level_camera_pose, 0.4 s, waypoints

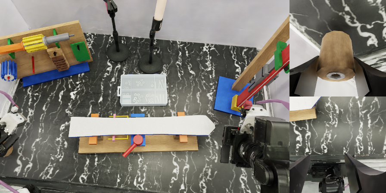R 269 647 121, 4 87 49, 100 0 -9, 60. L -516 810 162, -2 99 11, 75 8 -65, 55. Camera 893, 1 91 41, 100 -1 0
R567662280504587549600500491060 L371703291498599511575508435055

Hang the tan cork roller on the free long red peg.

L379696304495588548581531451014
